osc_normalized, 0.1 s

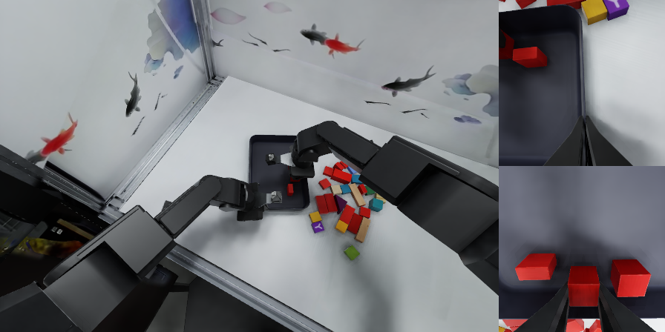R 548 -127 39, 0 1 -100, 100 -3 0, 28. L 434 -22 34, 6 -58 -81, -99 3 -10, 3. Base. Camera 218 24 682, 49 0 -87, 0 -100 0

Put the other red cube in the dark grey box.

[0.003, 0.001, -0.015, 0.000, 0.000, 0.000, 0.55, 0.000, 0.000, 0.000, 0.000, 0.000, 0.000, 1.00, 0.000, 0.000, 0.000]
